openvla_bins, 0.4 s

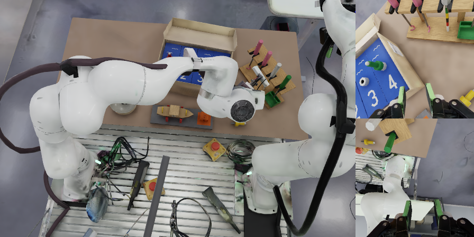R 530 -224 929, 7 77 63, 98 -17 11, 41. L 232 -118 1118, 12 -28 95, 71 69 11, 34. Camera 1162, 1 -37 -93

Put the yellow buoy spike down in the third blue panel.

128 128 128 128 128 128 124 136 148 128 95 114 170 105
